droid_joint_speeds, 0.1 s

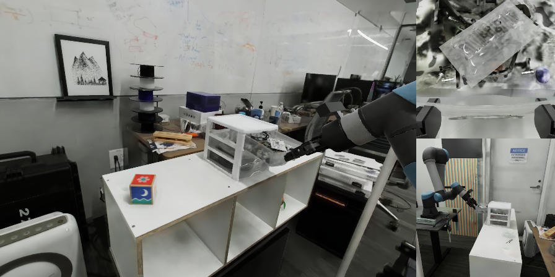R joints -204 -80 147 -202 -74 -16, 503 0 433, 72 -1 -69, -2 -100 0, 67. Camera 250 544 654, 72 -60 -34, -61 -78 8

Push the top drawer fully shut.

[0.07, 0.10, -0.16, 0.05, -0.05, 0.05, 0.21]
